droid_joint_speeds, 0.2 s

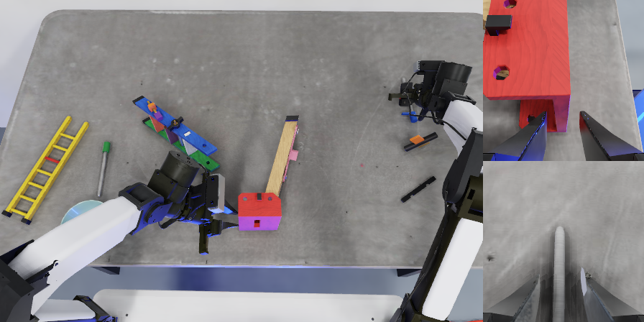R joints -14 137 102 -10 -12 -11, 599 -428 14, 68 2 -73, 2 -100 0, 29. L joints -34 85 45 -19 35 46, 219 38 86, 1 -71 -71, -100 -1 0, 23. Camera 13 15 839, 41 1 -91, 2 -100 0

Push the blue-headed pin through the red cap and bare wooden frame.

[0.00, -0.01, -0.02, 0.03, 0.01, 0.03, 1.00, 0.00, 0.00, 0.00, 0.00, 0.00, 0.00, 0.73]
